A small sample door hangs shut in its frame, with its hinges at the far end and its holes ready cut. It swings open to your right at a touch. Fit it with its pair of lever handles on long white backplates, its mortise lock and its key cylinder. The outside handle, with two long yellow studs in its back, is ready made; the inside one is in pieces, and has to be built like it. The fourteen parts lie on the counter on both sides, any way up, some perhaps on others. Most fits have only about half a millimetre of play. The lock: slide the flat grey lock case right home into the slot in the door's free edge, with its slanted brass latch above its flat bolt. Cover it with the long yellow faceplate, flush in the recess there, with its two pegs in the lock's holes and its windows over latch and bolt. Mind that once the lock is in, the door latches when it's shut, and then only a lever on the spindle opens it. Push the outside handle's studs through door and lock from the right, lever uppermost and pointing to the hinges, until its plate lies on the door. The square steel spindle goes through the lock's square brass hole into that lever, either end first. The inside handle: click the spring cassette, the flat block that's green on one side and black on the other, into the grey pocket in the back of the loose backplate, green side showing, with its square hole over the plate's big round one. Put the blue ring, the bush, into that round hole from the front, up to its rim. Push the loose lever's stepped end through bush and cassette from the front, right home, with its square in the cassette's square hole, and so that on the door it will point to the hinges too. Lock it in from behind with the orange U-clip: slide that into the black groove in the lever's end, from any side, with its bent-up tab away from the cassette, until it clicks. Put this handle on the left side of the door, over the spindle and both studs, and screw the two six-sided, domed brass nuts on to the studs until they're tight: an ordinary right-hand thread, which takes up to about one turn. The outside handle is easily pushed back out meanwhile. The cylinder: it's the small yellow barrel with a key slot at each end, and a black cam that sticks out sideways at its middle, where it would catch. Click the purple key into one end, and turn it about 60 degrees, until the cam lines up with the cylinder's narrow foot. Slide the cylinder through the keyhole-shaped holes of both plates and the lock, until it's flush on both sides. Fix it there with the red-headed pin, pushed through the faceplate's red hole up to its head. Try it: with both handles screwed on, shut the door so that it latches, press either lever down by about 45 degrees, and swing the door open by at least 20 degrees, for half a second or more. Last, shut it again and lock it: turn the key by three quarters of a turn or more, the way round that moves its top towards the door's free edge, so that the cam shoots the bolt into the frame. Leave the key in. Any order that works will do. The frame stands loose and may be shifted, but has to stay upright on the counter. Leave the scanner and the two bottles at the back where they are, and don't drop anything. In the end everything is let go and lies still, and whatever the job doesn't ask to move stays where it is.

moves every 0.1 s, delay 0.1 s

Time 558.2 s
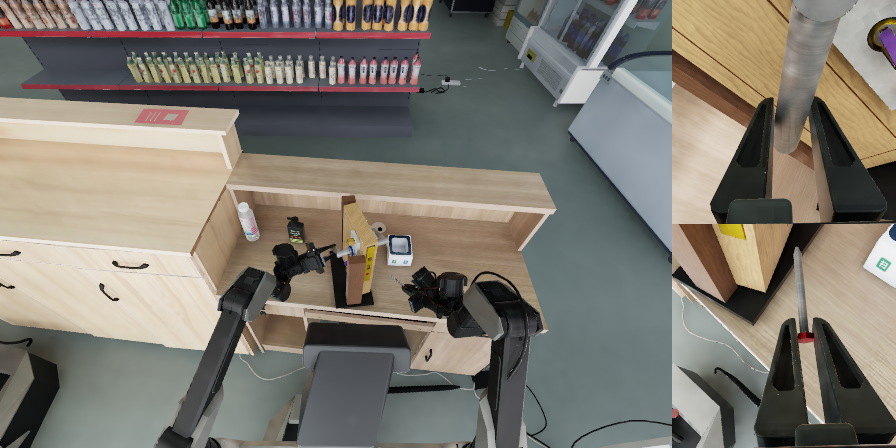C549 R550712370446551567578500562009 L499703400586499550537568437019

L522505485500502494490
L523505485500501493490
L520506486499503496490
L519505488499504497490
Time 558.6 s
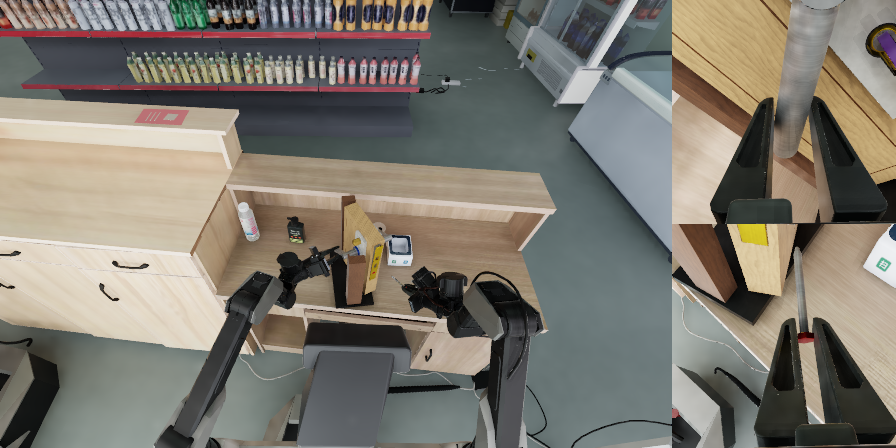C549 R550712370446551567578500562009 L502702398584490553544568442019

L519505489499503496490
L520505488500503495490
L521505489500502495490
L520505490499502496490
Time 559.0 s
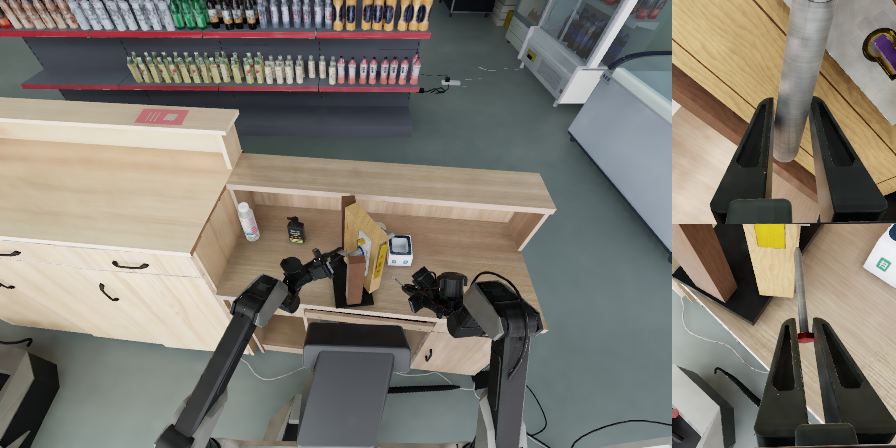C549 R550712370446551567578500562009 L505702397583484554549568445019

L516505491498503498490
L513505492497504499490
L510505492497504499490
L510505492497504499490
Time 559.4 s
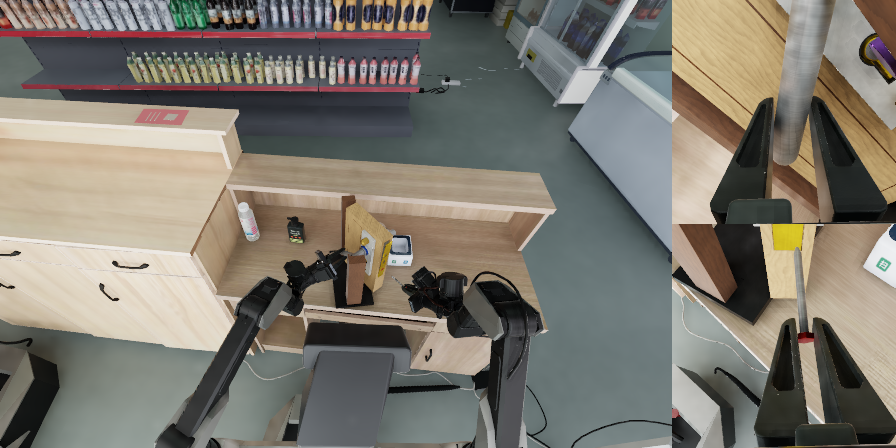C549 R550712370446551567578500562009 L506702397582482554551568446019

L510505493497504500490
L510505493496504500490
L509505493497503500490
L509505493497503500490
L509504494497503500490
L509504494497503500490
L509504493497503500490
R501502502495501506492 L508504494497503500490
R501503504490502511492 L508504494497503500490
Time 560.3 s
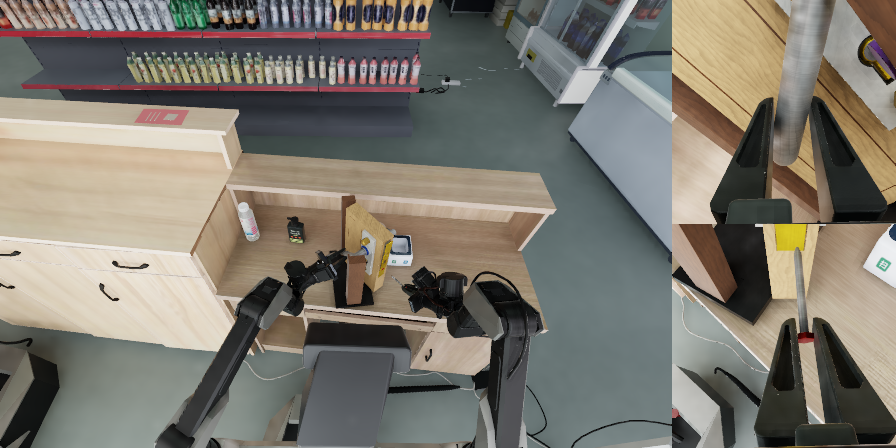C549 R549712370443550565578508562009 L507702397582482554551567446019

R502504506489503513492 L508504494497503500490
R502505505488502513492 L508504494497503500490
R502507503487502513492 L508504494497503500490
R502506504488502512492 L508504494497503500490
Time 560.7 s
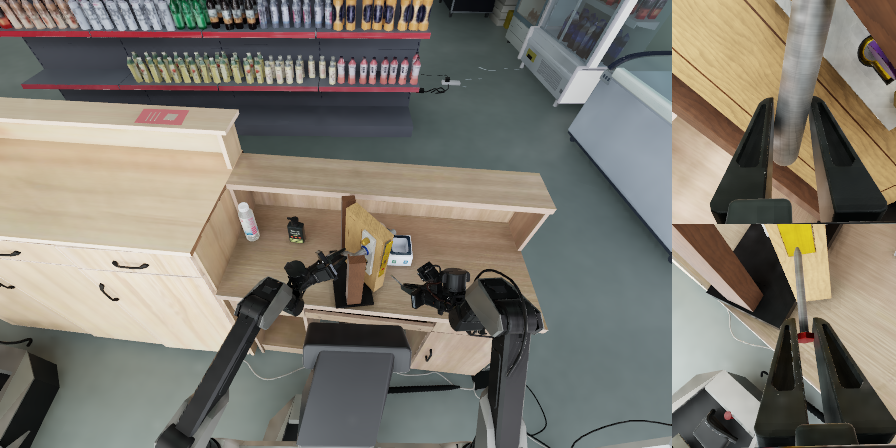C549 R549713371435548559575533557009 L507702397582482554551567446019

R501506504488502512492 L508504494497503500490
R500506505488502513492 L508504494497503500490
R498505506493501508492 L508504494497503500490
R497505506496500503492 L508504494497503500490
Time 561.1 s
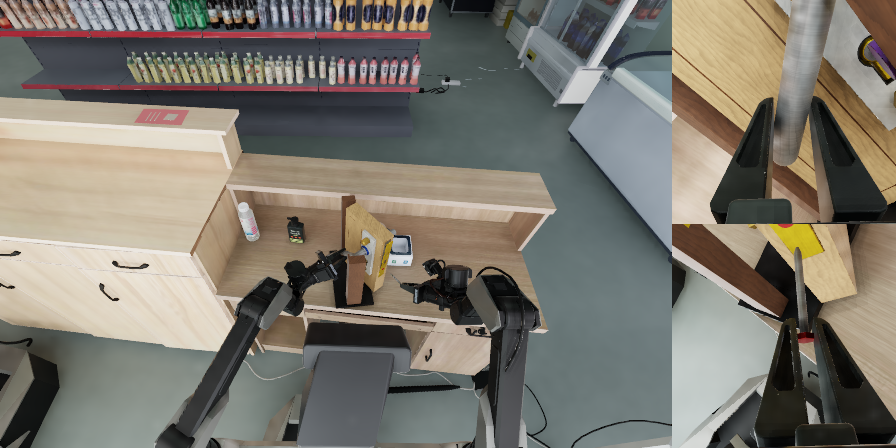C549 R549713373429545555571549551009 L507702397582482554551567446019

R496503504 L508504494497503500490
R497502502 L508504494497503500490
R498503500 L508504494498503500490
R498503499 L508504494498503500490
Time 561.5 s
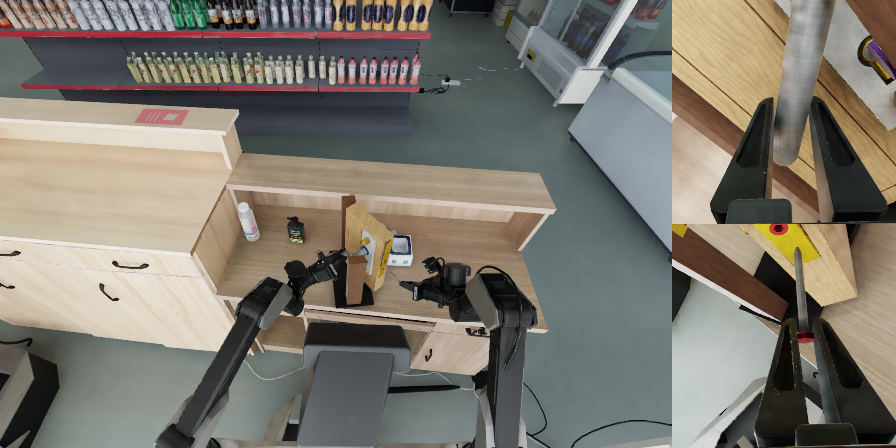C549 R548714374429545554570550550009 L507702397582482554551567446019

R499502499 L508504494497503500490
R499502499 L508505494497503500490
R499502500 L508504494498503500490
R499502500 L508504494497503500490
L508504494497503500490
L508504494498503500490
L508504494498503500490
R497498499501501500492 L508504494497503500490
R494495499502501499492 L508505494497503500490
